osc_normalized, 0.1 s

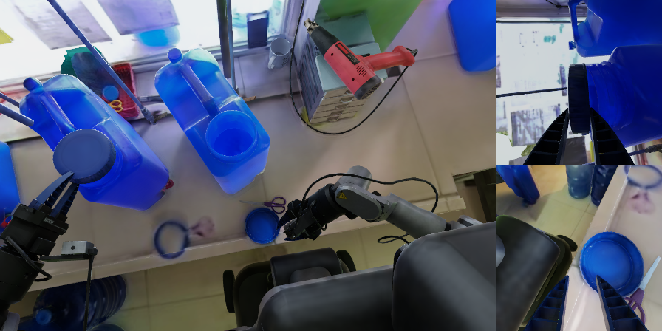R 155 37 72, -27 61 -75, 91 41 0, 36. L 339 482 434, 84 -51 -21, -18 11 -98, 26. Camera 165 149 1022, 23 -4 -97, -19 -98 0

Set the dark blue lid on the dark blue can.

[0.000, 0.000, 0.000, 0.000, 0.000, 0.000, 0.32, 0.000, -0.003, -0.003, -0.003, -0.002, -0.001, 0.53]
